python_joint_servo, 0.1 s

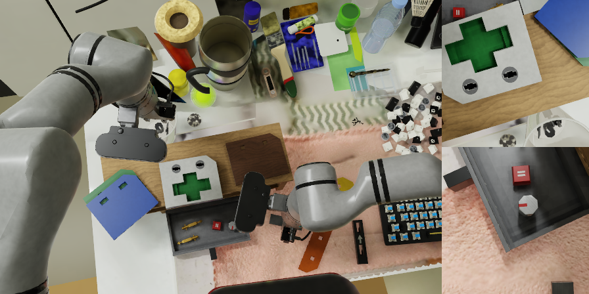R joints 61 95 -158 -97 -118 -70 -163, 225 -111 18, 0 0 -100, 94 -33 0, 20. L joints 73 80 27 60 22 45 -13, 431 113 154, 13 -6 -99, 24 97 -3, 27. Camera 126 36 989, 27 -4 -96, -14 -99 0
right.servo_j([1.063, 1.650, -2.759, -1.686, -2.055, -1.215, -2.849])
right.gripper.move(0.020)
left.servo_j([1.272, 1.398, 0.464, 1.040, 0.390, 0.778, -0.222])
left.gripper.move(0.027)

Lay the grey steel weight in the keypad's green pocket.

right.servo_j([1.099, 1.604, -2.718, -1.766, -2.013, -1.268, -2.813])
right.gripper.move(0.000)
left.servo_j([1.434, 1.225, 0.365, 1.166, 0.334, 0.687, -0.077])
left.gripper.move(0.028)
